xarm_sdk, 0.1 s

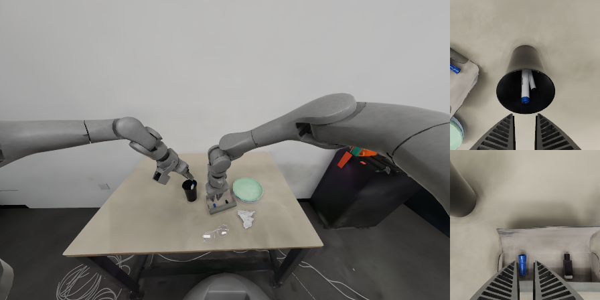R 506 72 73, 21 8 -97, 36 -93 0, 18. L 572 216 164, 41 -23 -88, 50 87 0, 25. Base. Camera 49 24 676, 85 0 -53, 1 -100 1
right.set_servo_cartesian([505.6, 71.7, 73.4, 179.8, -12.9, 21.0])
right.set_gripper_position(127)
left.set_servo_cartesian([572.2, 215.9, 164.1, 179.9, 27.9, 150.2])
left.set_gripper_position(177)
base.move(0.0, 0.0, 0.0)

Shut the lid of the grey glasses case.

right.set_servo_cartesian([505.1, 71.9, 76.1, 179.8, -12.9, 21.0])
right.set_gripper_position(131)
left.set_servo_cartesian([568.4, 220.2, 161.3, 179.8, 27.2, 150.2])
left.set_gripper_position(187)
